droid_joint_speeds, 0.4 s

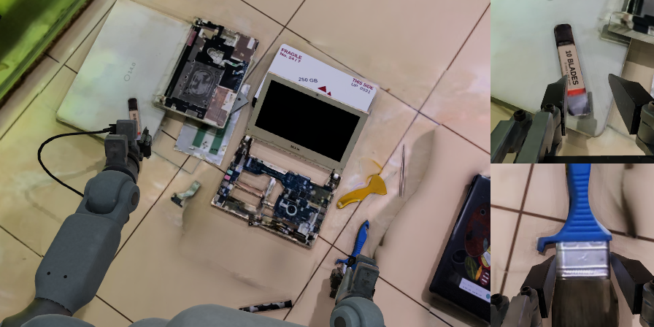R joints -72 55 -18 93 66 -16 45, 279 -192 14, 40 -4 -91, -9 -100 0, 49. L joints 70 -66 -21 -79 -37 22 -16, 484 367 75, 67 15 -72, 22 -98 1, 37. Camera 97 15 1467, 25 6 -97, 23 -97 0

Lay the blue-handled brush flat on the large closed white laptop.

[0.00, -0.19, -0.03, 0.26, -0.02, -0.17, -0.04, 0.68, 0.12, 0.30, 0.15, -0.25, 0.06, 0.07, 0.36, 0.56]
